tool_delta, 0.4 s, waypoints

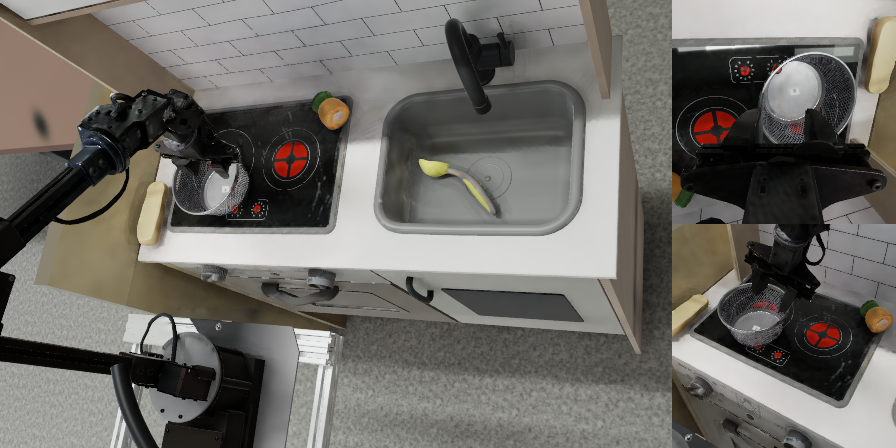R -482 601 341, -29 95 5, -94 -30 15, 36. Camera 700, -42 84 33, 89 45 0

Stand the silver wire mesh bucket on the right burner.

R498489509502500501499
